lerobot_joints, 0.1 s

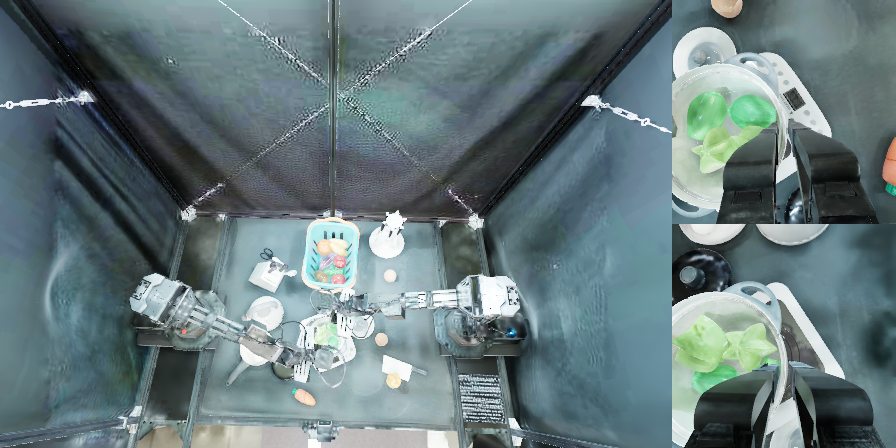R joints -3 5 24 8 29 2, 1 -5 114, -5 51 -86, 98 -13 -14, 6. L joints -19 7 24 29 28 -33, -107 13 116, 4 -59 -81, -98 12 -13, 7. Camera -209 -13 1248, 44 0 -90, 3 -100 1
{"right_j1.pos": -3.4, "right_j2.pos": 5.4, "right_j3.pos": 23.6, "right_j4.pos": 8.1, "right_j5.pos": 29.1, "right_j6.pos": 2.3, "right_grip.pos": 9, "left_j1.pos": -19.5, "left_j2.pos": 6.8, "left_j3.pos": 24.1, "left_j4.pos": 29.3, "left_j5.pos": 28.4, "left_j6.pos": -33.2, "left_grip.pos": 11}

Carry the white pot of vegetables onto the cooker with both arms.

{"right_j1.pos": -3.7, "right_j2.pos": 7.1, "right_j3.pos": 24.7, "right_j4.pos": 8.9, "right_j5.pos": 26.4, "right_j6.pos": 1.4, "right_grip.pos": 0, "left_j1.pos": -18.9, "left_j2.pos": 8.6, "left_j3.pos": 24.8, "left_j4.pos": 32.3, "left_j5.pos": 25.3, "left_j6.pos": -35.3, "left_grip.pos": 0}
